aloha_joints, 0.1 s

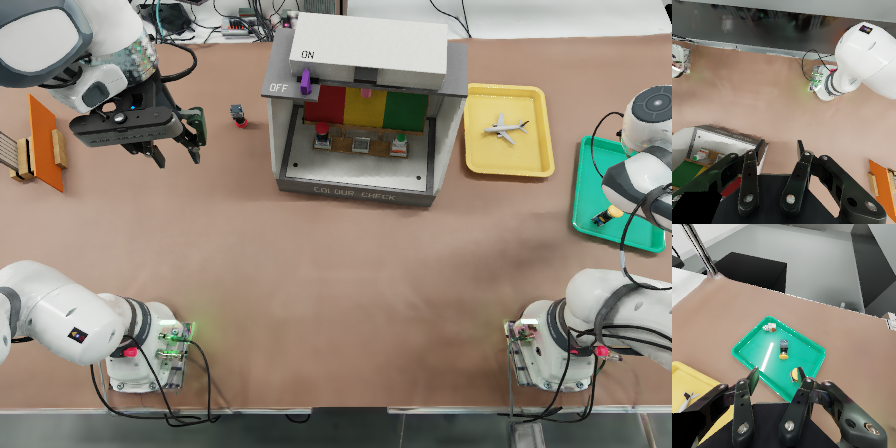R joints -16 -34 3 -164 -48 138 91, 354 -704 247, 13 -56 -82, -94 -33 7, 61. L joints -30 -33 -8 -118 -10 79 133, 236 289 492, -18 -2 -98, -15 99 0, 52. Camera -88 16 1042, 35 1 -94, 0 -100 -1
[-0.529, -0.575, -0.140, -2.063, -0.174, 1.377, 2.328, 0.62, -0.278, -0.599, 0.046, -2.867, -0.833, 2.405, 1.588, 0.72]

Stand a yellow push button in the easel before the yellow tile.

[-0.529, -0.575, -0.140, -2.063, -0.174, 1.377, 2.328, 0.61, -0.392, -0.408, 0.012, -2.835, -0.976, 2.563, 1.717, 0.72]
